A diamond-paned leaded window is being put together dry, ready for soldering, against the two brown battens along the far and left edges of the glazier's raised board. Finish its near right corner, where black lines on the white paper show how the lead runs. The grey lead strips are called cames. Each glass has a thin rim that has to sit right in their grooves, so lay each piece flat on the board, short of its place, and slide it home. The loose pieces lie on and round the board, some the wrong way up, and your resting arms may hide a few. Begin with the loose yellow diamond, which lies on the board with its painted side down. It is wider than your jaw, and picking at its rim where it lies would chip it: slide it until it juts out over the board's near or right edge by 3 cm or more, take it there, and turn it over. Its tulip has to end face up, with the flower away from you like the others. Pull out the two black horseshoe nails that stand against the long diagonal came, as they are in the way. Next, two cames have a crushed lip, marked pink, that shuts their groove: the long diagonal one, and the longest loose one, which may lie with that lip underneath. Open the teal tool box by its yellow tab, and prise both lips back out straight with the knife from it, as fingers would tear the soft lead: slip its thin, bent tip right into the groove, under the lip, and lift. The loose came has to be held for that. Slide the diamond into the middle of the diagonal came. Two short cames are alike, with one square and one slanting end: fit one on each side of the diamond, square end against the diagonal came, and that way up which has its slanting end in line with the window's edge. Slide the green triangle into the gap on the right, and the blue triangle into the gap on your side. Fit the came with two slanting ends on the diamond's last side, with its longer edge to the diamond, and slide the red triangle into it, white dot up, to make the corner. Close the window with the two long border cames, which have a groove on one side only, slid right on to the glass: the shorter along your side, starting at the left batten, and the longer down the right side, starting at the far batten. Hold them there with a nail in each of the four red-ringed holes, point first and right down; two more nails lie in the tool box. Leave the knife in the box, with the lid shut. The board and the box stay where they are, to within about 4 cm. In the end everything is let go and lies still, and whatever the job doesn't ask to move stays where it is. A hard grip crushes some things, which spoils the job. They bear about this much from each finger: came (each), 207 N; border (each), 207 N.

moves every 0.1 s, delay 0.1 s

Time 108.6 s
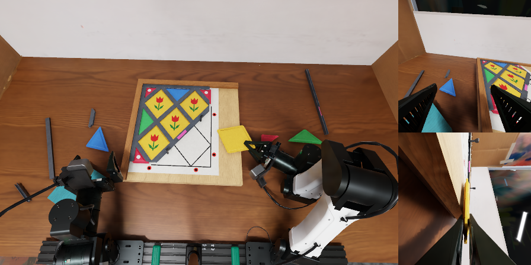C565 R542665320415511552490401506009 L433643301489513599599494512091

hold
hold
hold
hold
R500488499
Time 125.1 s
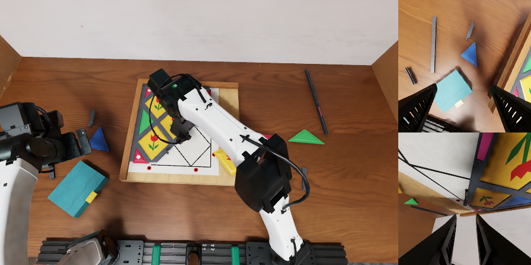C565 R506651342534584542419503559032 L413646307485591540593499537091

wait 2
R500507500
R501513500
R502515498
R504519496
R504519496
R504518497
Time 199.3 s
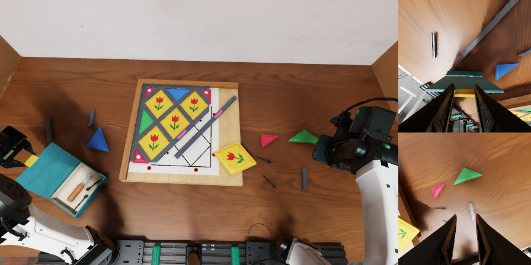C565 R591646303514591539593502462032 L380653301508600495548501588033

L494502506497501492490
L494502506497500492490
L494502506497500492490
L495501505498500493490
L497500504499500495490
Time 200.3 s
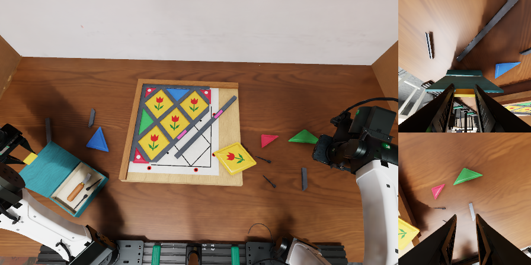C565 R591646303514591539593502462032 L377655303520597489550500587033

L500497501
L499497500
L499498500
hold
hold
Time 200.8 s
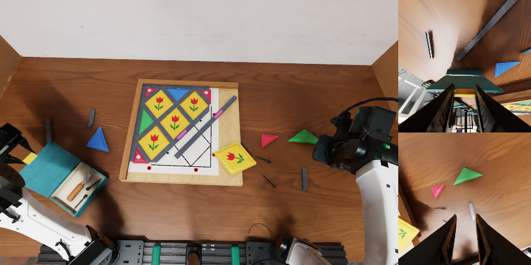C565 R591646303514591539593502462032 L378655303521597488550500587033

hold
L499499500501500501528
L499499500501500501528
L498491502503500503517
L498482502505500506500
L498474501507500508500
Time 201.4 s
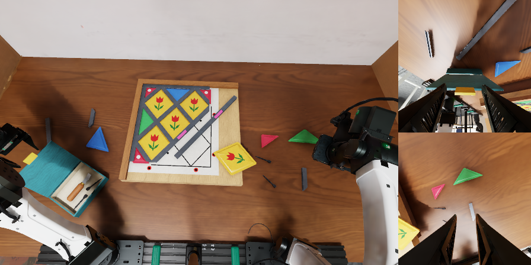C565 R591646303514591539593502462032 L378654303521597488550500587059

L498469501508500509500
L498477501507499507500
L499488500504499504500
L507503494508512499500
L515512489513525495500
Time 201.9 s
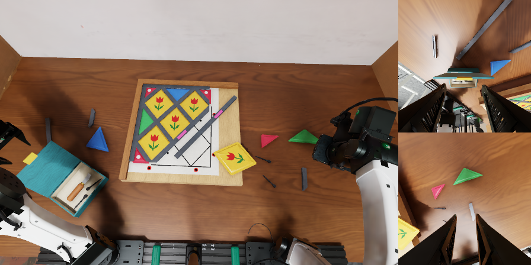C565 R591646303514591539593502462032 L377647303513599496550497586060

L524516483518536493493
L527518483521542493493
L529519485524544495493
L530519486525546497500
L531519486527546499495
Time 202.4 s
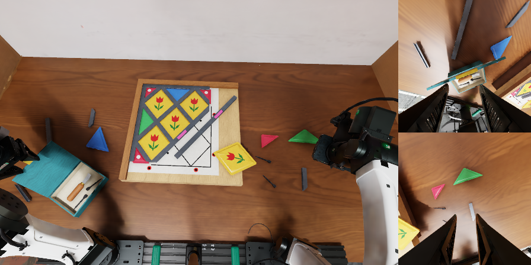C565 R591646303514591539593502462032 L384653296520597511578477558051

L531519487528546502500
L531519487529545504500
L531518488530544506500
L531519488531543509500
L531519488532543512500
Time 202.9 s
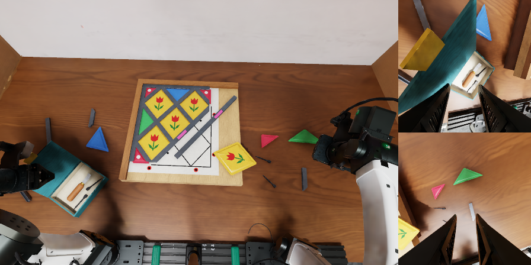C565 R591646303514591539593502462032 L394661288526592530596472504047

L532520488532542514500
L531522489532541516500
L524515495524530512500
L517507500516520507500
L510501504511511504500
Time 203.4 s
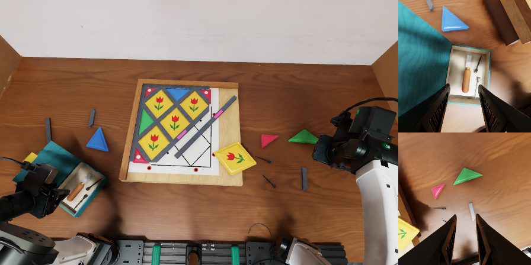C565 R591646303514591539593502462032 L402669281529584547590493457047

L509501503507506501500
L509502502505503500500
L509503502504502499500
L507502501503501499500
L504501501
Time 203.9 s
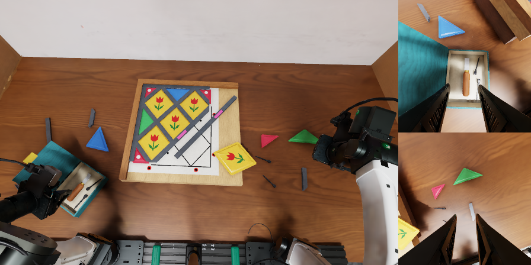C565 R591646303514591539593502462032 L403669282530581550587498451047

L502500501
hold
hold
hold
L503511502498500500500
L505521504497501501500
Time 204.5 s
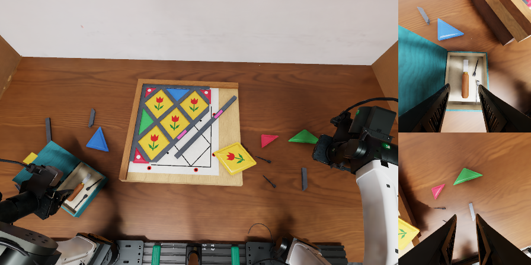C565 R591646303514591539593502462032 L404669282530580552587500450047

L507518502497500499500
L509520501495500498500
L507522501495500498500
L508523501494500497500
L506517499494499496500
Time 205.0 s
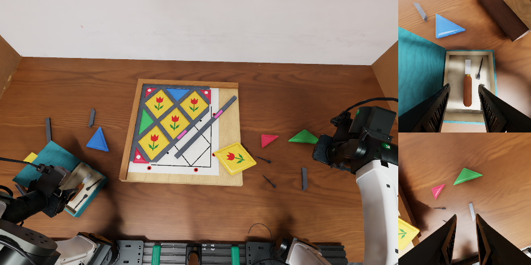C565 R591646303514591539593502462032 L405675284527581552586504450047

L505511498495499497500
L503507498496499498500
L503506497496500498500
L502506498496500498500
L502506498496500499500
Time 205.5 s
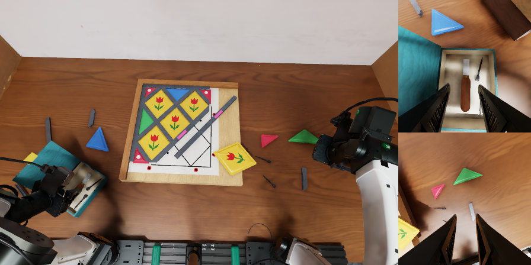C565 R591646303514591539593502462032 L406678284528581551587501450047

L502508498497500499500
L501510499
L501509499
L502508499
L501508499
